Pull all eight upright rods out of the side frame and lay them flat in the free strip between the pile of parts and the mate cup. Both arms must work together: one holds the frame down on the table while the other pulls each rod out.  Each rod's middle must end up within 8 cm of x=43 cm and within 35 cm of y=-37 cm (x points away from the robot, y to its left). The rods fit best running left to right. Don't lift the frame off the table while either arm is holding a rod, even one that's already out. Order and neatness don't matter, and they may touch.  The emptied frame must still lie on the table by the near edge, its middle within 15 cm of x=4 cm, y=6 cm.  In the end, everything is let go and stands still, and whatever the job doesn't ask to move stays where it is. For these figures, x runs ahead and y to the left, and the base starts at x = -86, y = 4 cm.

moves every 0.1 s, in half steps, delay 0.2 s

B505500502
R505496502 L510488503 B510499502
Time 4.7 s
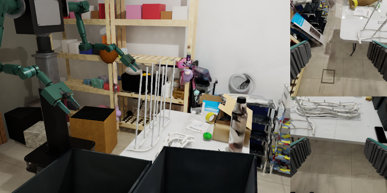C520 R403622538570567475469497405080e283571576 L484618754571566474467499406080e365571800 E500547

R505496502 L510488503 B515499502
R504498501 L507492502 B518498503
R504498501 L505494502 B519498503
R505496502 L506492504 B519497503
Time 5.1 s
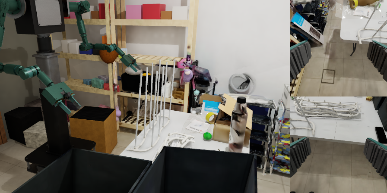C520 R405622537570567475469497405080e285571575 L486618753571566474467499406080e367571799 E500547

R503496503 L508492504 B519497503
R503498501 L507494502 B519497503
R504498501 L504494501 B519497503
R504498501 L505492502 B519497504
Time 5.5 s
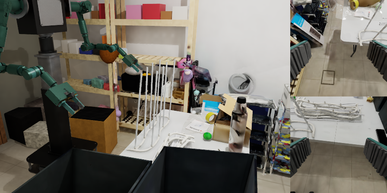C520 R410622536570567475469496405080e290571574 L490618753571566475468498405080e371571798 E500547

R503498501 L507492502 B519497503
R503496503 L507494502 B519497503
R505496502 L505492502 B518497503
R504498501 L505492503 B518497503
